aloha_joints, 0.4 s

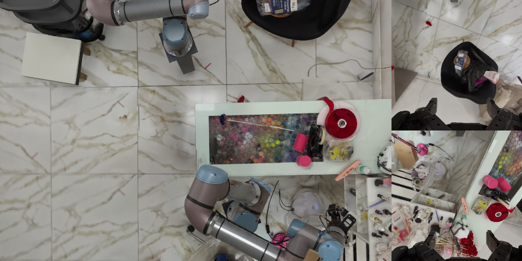R joints 46 -126 111 -94 -70 -41, 377 -526 424, 47 3 -88, -2 100 2, 88. L joints 72 -127 112 -102 -82 -15, 370 532 437, 49 -1 -87, 1 100 -1, 87. Camera 0 10 1981, -4 0 -100, 94 -35 -4
[1.254, -2.214, 1.949, -1.787, -1.433, -0.258, 1.00, 0.797, -2.203, 1.936, -1.639, -1.220, -0.717, 1.00]

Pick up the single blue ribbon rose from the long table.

[1.114, -2.108, 1.951, -1.839, -1.451, -0.342, 1.00, 0.797, -2.203, 1.936, -1.639, -1.220, -0.717, 1.00]
